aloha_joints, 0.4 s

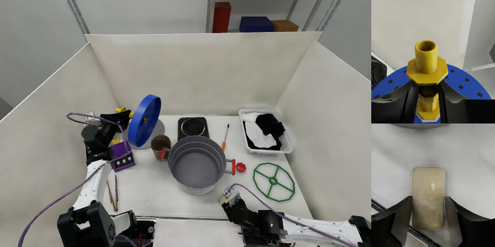R joints 78 37 9 -24 33 28, 110 -156 36, 63 40 -66, 59 -80 8, 48. L joints 20 73 53 26 30 -82, 411 334 378, 98 -17 10, -13 -17 98, 24. Camera -75 35 873, 65 4 -76, 3 -100 -2
[0.342, 1.267, 0.923, 0.459, 0.523, -1.436, 0.28, 1.370, 0.646, 0.166, -0.427, 0.577, 0.488, 0.56]

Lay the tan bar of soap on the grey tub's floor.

[0.342, 1.267, 0.923, 0.459, 0.523, -1.436, 0.00, 1.381, 0.646, 0.194, -0.439, 0.613, 0.508, 0.42]
